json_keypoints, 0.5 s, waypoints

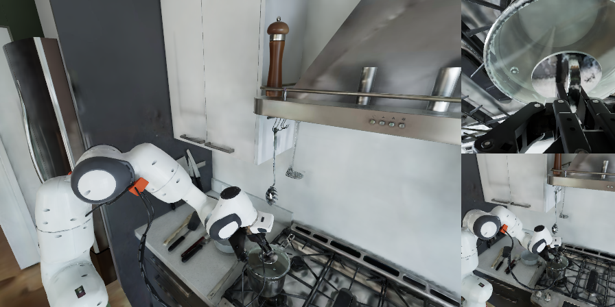R 593 -203 206, 43 -20 -88, 40 92 -2, 14. Camera 23 -592 889, 64 68 -36, 73 -68 0
{"arm": {"points": [541.5, -178.9, 312.3, 585.9, -218.4, 206.7, 599.4, -187.2, 206.2]}}

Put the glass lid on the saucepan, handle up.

{"arm": {"points": [536.6, -177.1, 291.3, 584.3, -208.6, 185.3, 592.3, -190.0, 185.3]}}
